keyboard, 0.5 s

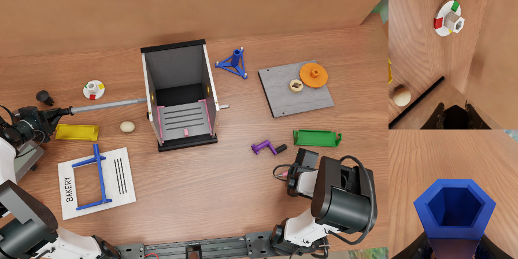R 457 921 122, 90 42 -11, -13 1 -99, 28. L -419 787 336, 39 58 71, -12 -74 66, 18. Camera 947, -1 94 34, 100 1 0

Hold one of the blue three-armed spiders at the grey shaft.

R> a1 r7 w1 x28 L> x18
